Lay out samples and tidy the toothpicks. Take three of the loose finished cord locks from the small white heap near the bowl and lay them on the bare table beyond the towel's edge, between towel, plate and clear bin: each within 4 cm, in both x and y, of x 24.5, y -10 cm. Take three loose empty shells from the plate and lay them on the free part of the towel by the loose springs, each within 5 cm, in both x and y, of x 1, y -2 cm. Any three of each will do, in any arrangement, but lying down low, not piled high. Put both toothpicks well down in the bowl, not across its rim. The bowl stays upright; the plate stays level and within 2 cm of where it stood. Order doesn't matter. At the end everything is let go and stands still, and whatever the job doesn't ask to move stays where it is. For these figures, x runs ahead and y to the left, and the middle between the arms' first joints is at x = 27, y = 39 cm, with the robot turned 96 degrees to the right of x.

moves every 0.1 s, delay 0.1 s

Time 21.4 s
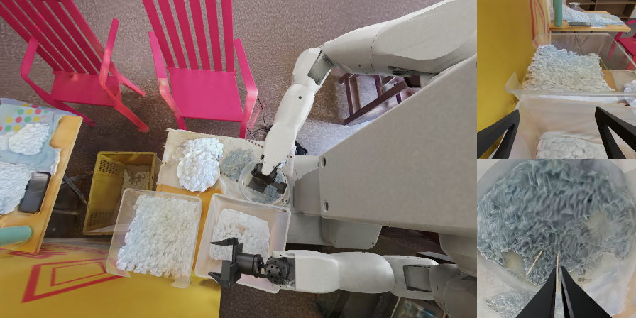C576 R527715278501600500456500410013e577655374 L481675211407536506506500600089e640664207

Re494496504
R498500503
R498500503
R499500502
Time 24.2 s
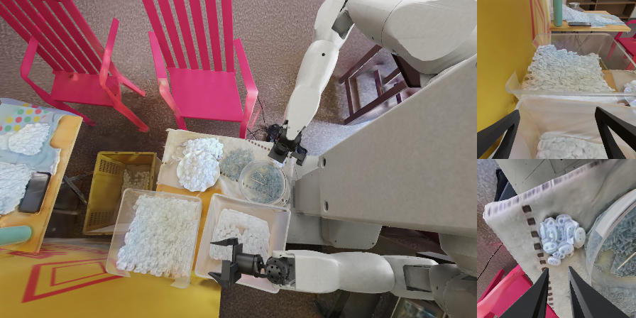C576 R546708307500600501449501414023e591632403 L481675211407536506506500600089e640664207

R501500498
R501500498
R501500498
hold
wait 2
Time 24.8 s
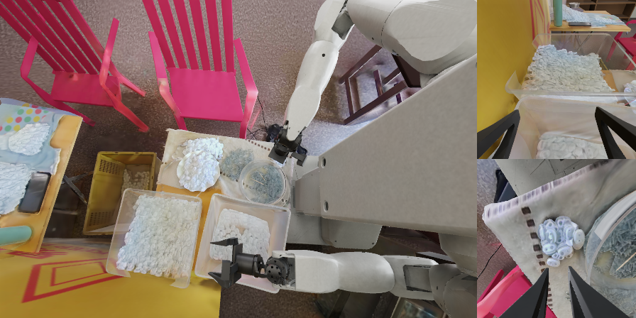C576 R547708306500600500450500413023e591632403 L481675211407536506506500600089e640664207

hold
R498502504500496501500
R496505507500491501500
R496505508500481503500
R495505510501473506500
R494503509501470507500
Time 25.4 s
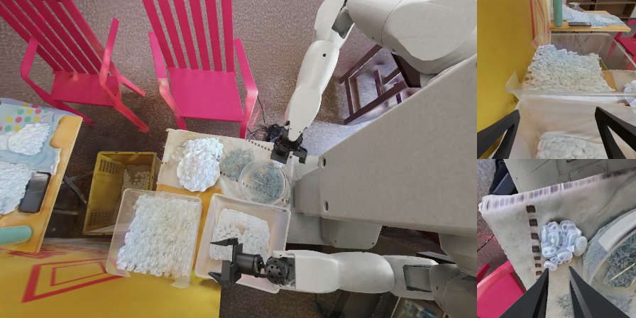C576 R547710306499600498464498407023e591631403 L481675211407536506506500600089e640664207

R496502507501470506500
R495501506501470506500
R495502506501469506500
R495503507501473506500
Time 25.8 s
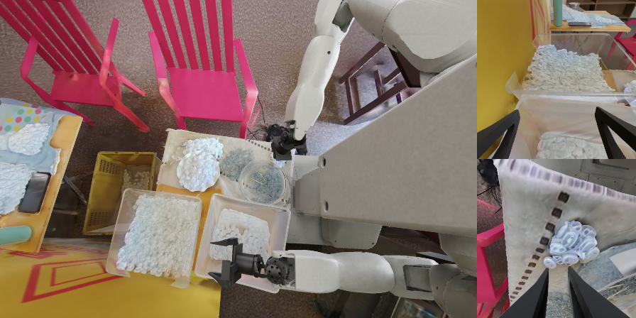C576 R546712308490599496514498401023e590626407 L481675211407536506506500600089e640664207

R496504507501477505500
R497505506501488503500
R497506504501497501500
R497505503
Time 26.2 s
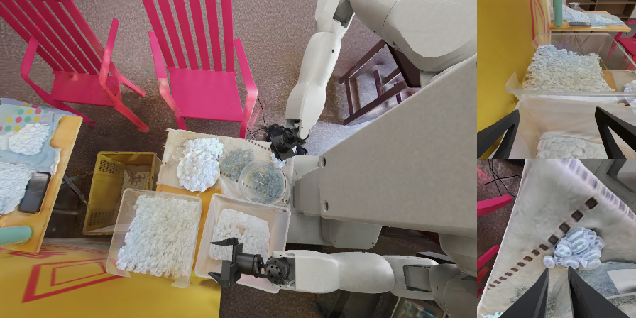C576 R546713308486599492540499408023e589623409 L481675211407536506506500600089e640664207

R498502502
R499500502
R499500502
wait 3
R497503501
R497505500
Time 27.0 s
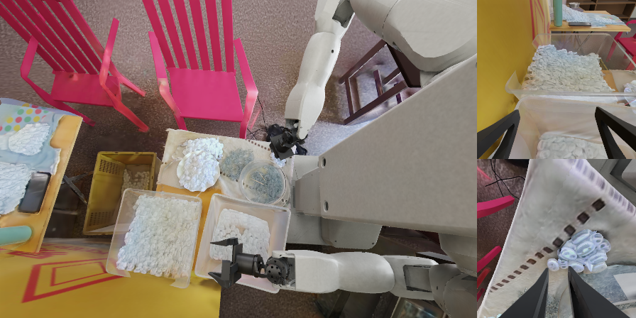C576 R546714309486599494539500408023e589623409 L481675211407536506506500600089e640664207

R497505501
R499505499
R499506499
R499505499
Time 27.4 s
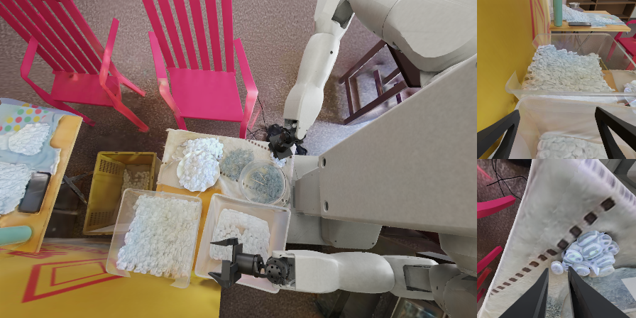C576 R545716310486599494539500408023e589624408 L481675211407536506506500600089e640664207

R500506499
R500507499
R501506499
R501504499
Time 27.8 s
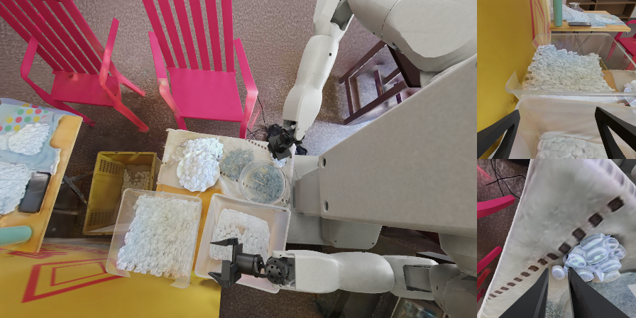C576 R544718310486599494539501408023e588624408 L481675211407536506506500600089e640664207

R501503498
R500502499500500500477
R500502499500500500477
R501502500500500500487
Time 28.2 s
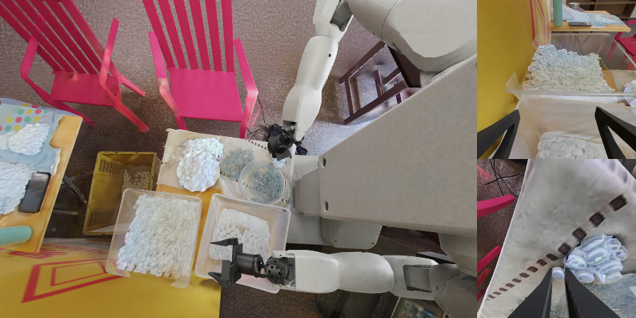C576 R544719310485599494539501408014e588625407 L481675211407536506506500600089e640664207

R501502500500500500487
R501501500500500499487
R500498500
R500500500
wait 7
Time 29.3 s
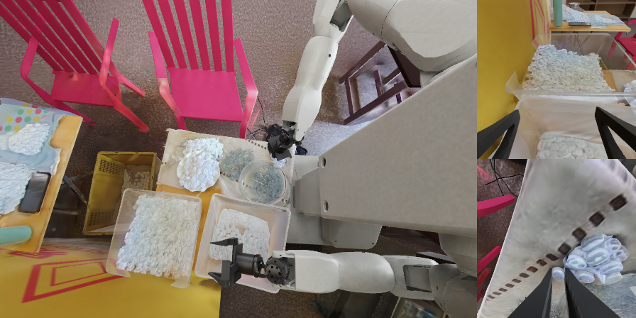C576 R544719310485599494539501408014e588625407 L481675211407536506506500600089e640664207

hold
R500496500
R499492500
R500486500
R500481500
R500485500
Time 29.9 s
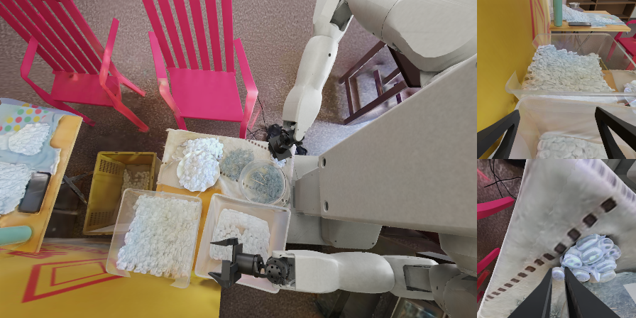C576 R545717309487599494539499408014e588625408 L481675211407536506506500600089e640664207

R498493502
R499497501
R499498501
R499498501
R499498501
R499498501
hold
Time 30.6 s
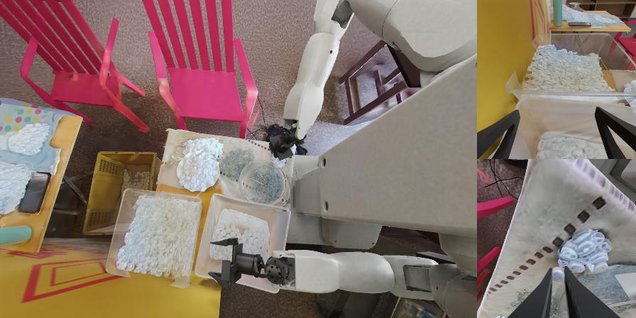C576 R545715309487599494539499408014e588623408 L481675211407536506506500600089e640664207

hold
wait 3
R501488500
R501477500498501499490
R486468491495504497490
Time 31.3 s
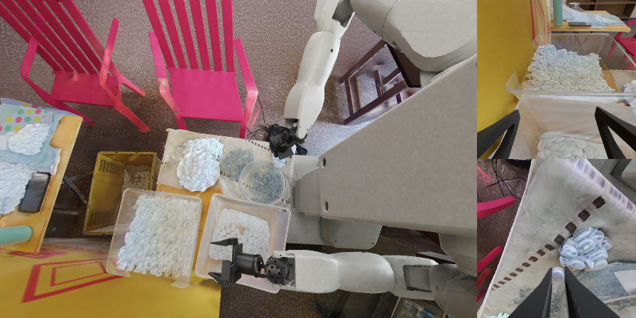C576 R545713310487599494539500408014e588623409 L481675211407536506506500600089e640664207

R470468485493506496490
R449478473490509497490
R439490463487510495490
R436500459486511494490
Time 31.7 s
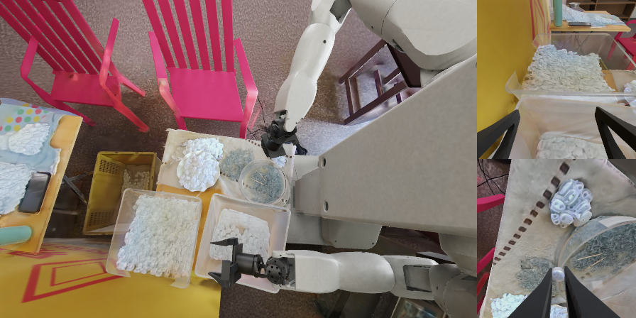C576 R536701305491599486531489405014e584621409 L481675211407536506506500600089e640664207

R434500459485512494490
R436500459485512493490
R436501460485512493490
R438507457486512493490
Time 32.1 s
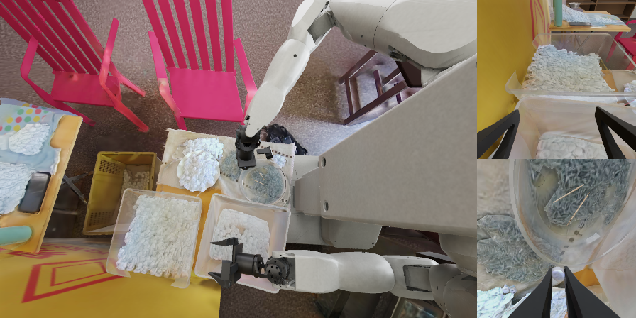C576 R507701289498594465510466407014e569632397 L481675211407536506506500600089e640664207

R443513454486511493490
R460523455488509494490
R474529459491507496490
R490529469494504497490
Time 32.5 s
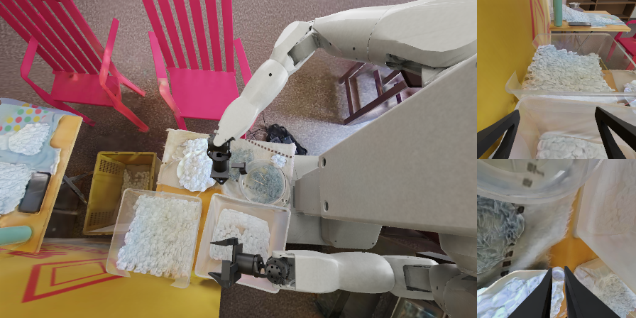C576 R485705274497587450494450414014e558641383 L481675211407536506506500600089e640664207

R500528477496502497490
R503522484498501498490
R502518488
R501512491
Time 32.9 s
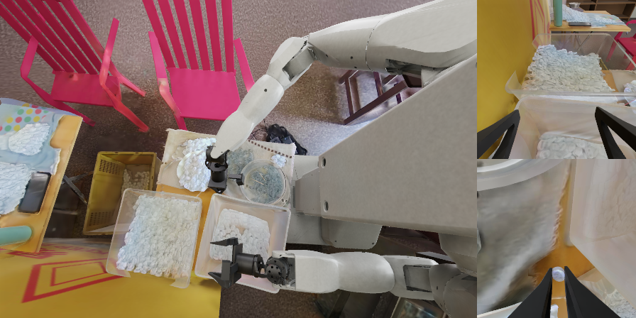C576 R484713266498584446490446417014e557646375 L481675211407536506506500600089e640664207

R501510493
R502506493500500499514
R503504496500500499512
R502503497500500499510
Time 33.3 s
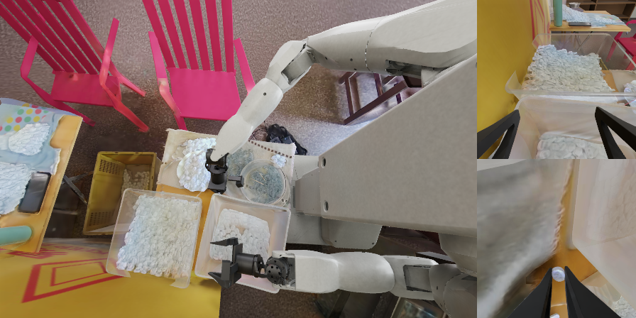C576 R483716264498584446489446417019e556648373 L481675211407536506506500600089e640664207

R502503498
R502502498
R502502498
R502502498
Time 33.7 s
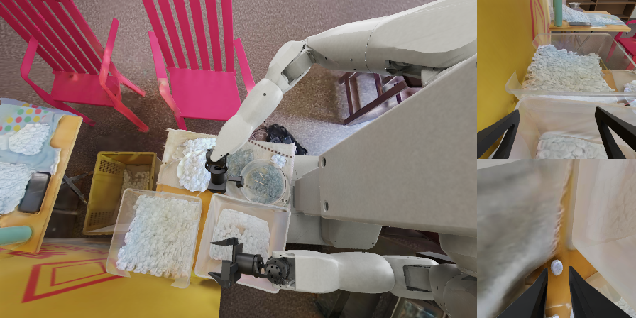C576 R484717264498584446489446416024e556648372 L481675211407536506506500600089e640664207

R501501499
hold
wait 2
R500490507501502500500
R500479514503503499500
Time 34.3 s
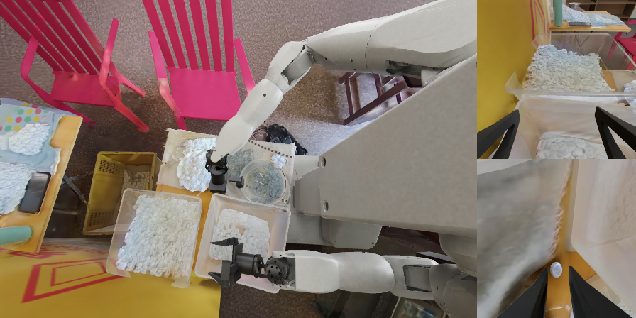C576 R484717264498584446489446417024e556648372 L481675211407536506506500600089e640664207

R496463529509510498500
R486454545516518497500
R469458555520523497500
R457467556521524497500
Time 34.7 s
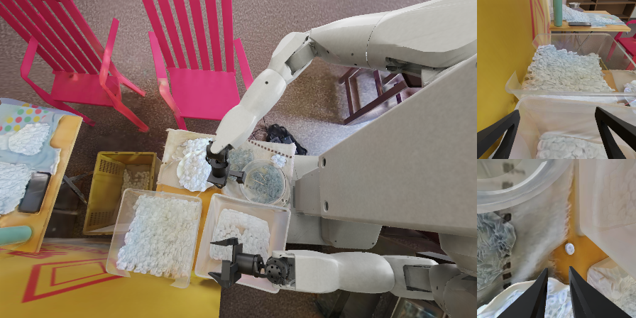C576 R485708273498591459474460412024e557644378 L481675211407536506506500600089e640664207

R457485550518521497500
R460496540514517497500
R468503528509512498500
R476506520506508499500
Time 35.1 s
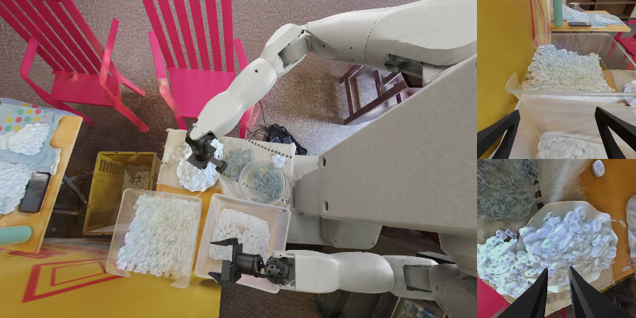C576 R467700296493599487445486418024e549639379 L481675211407536506506500600089e640664207

R487510512503503500500
R491511507
R496510503
R497508500
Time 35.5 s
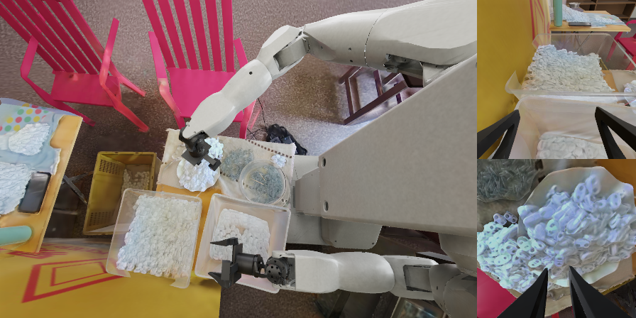C576 R463704301494599492440490420024e547639377 L481675211407536506506500600089e640664207

R499504499
R500502499
hold
hold
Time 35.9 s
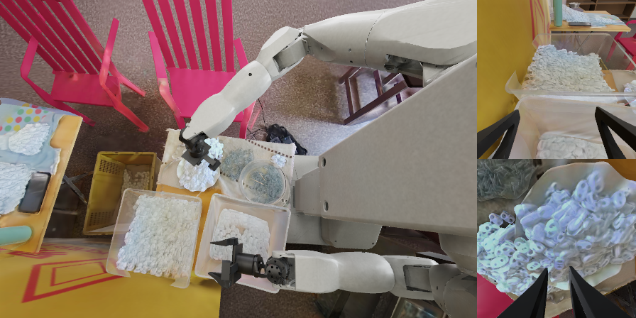C576 R462706301494599492440490421024e547639376 L481675211407536506506500600089e640664207

hold
R500502499
R501505498
R502506497
R503507497
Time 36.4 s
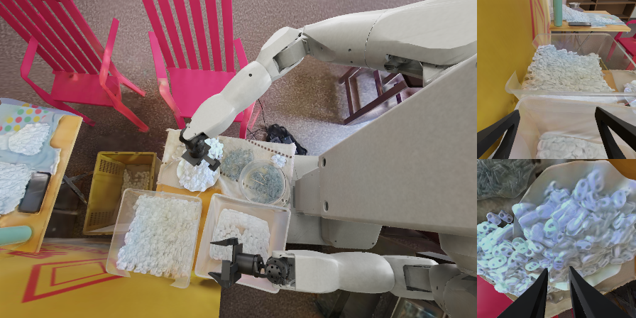C576 R462706301493599492441489420024e547639376 L481675211407536506506500600089e640664207

R502507498
R501506499
R500506500
R500507499
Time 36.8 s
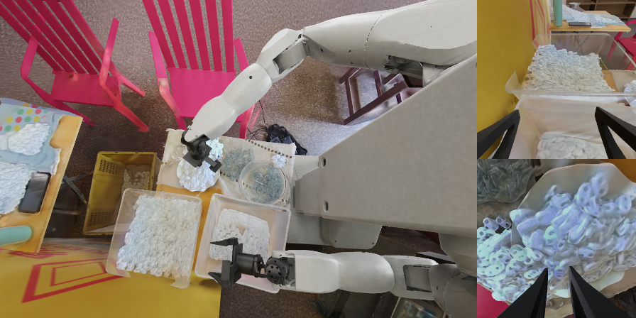C576 R463709300493599492441489420024e548640375 L481675211407536506506500600089e640664207

R500506500
R501504499
R501503499
R500502500500500500475
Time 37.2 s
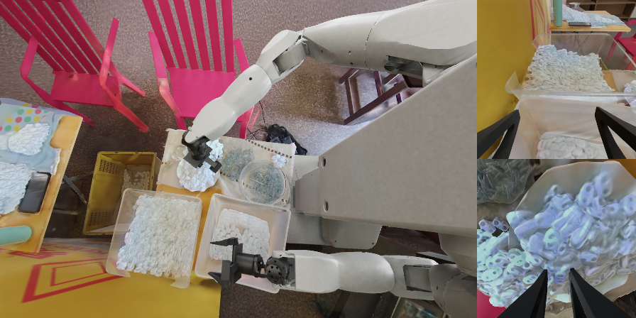C576 R463711300493599492440489420024e548641375 L481675211407536506506500600089e640664207

R500501500500500500475
R500501500500500500488
R500501500500500500488
R500501500500500500488
R500498500
R500495500
R500493500
R500492501
R500490500
